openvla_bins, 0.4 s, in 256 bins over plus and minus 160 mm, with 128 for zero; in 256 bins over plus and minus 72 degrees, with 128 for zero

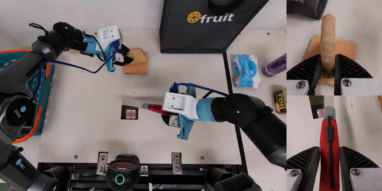R 82 51 495, -48 10 87, 21 -95 23, 30. L -57 -157 583, 74 6 67, 17 95 -27, 16. Camera 585, -1 -28 -96

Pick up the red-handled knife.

133 127 98 131 132 153 0 128 128 128 128 128 128 0
